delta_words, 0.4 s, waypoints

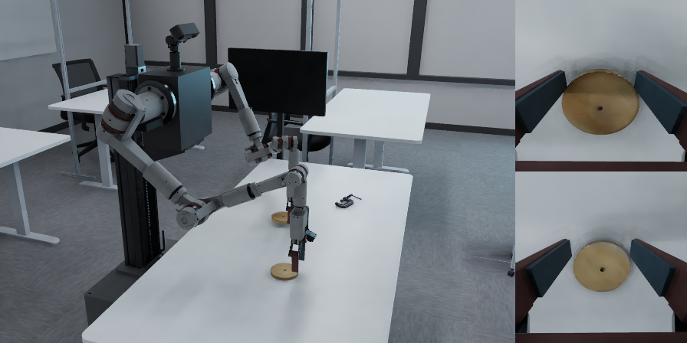R 130 824 1391, 1 100 0, -34 0 -94, 66. L 134 849 1781, -1 100 1, -18 1 -98, 75. Camera 865, 0 34 94, 100 0 0

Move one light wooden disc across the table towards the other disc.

R right 0 L right 3 up 1 near 26 cw 3 close 11
